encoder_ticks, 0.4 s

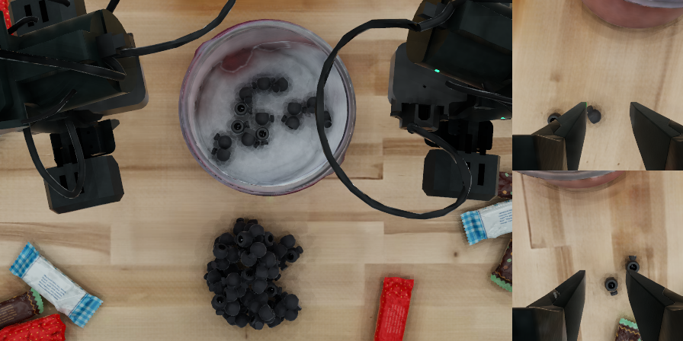R joints -18 87 54 -41 -4 -12, 80 -169 72, 1 27 -96, 100 -9 -1, 28. L joints 13 94 59 -40 1 1, 74 137 72, 5 -27 -96, -98 -20 1, 30. Camera 2 -1 713, 2 -1 -100, 0 -100 1
1845,3040,2658,1582,2000,1917,28,2202,3118,2720,1597,2058,2062,30

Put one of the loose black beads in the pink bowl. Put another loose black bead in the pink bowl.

1841,3041,2640,1582,2007,1919,29,2206,3118,2700,1597,2052,2051,30
